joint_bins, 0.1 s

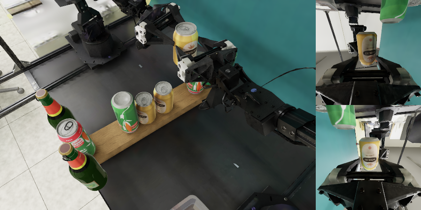R joints -13 -11 37 -12 -20 -168, 90 -2 306, 15 98 -10, -99 15 2, 64. L joints 15 -19 45 17 -22 165, 90 42 312, 15 -99 -8, 99 15 0, 62. Camera -245 -313 699, 32 45 -83, 79 -62 -3

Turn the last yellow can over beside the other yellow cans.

128 128 129 130 127 126 199 128 128 129 128 127 128 202
